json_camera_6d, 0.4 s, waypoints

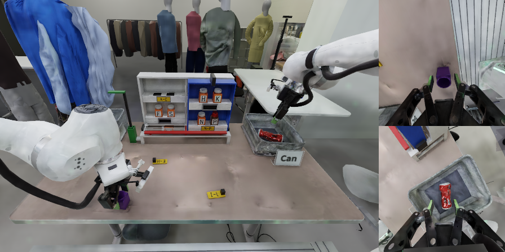R 427 -34 820, -25 74 63, 49 -47 74, 60. L -235 247 562, -2 84 55, -14 54 -83, 63. Camera 561, 2 -83 -55
{"right": {"position": [0.427, -0.034, 0.820], "rotation": [-0.835, -0.491, 0.248, 0.492, -0.466, 0.736], "gripper": 0.060}, "left": {"position": [-0.235, 0.247, 0.562], "rotation": [0.990, 0.096, -0.101, -0.137, 0.540, -0.831], "gripper": 0.063}}

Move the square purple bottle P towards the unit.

{"right": {"position": [0.384, -0.035, 0.778], "rotation": [-0.789, -0.484, 0.380, 0.587, -0.407, 0.700], "gripper": 0.037}, "left": {"position": [-0.236, 0.249, 0.563], "rotation": [0.991, 0.093, -0.099, -0.134, 0.541, -0.830], "gripper": 0.009}}
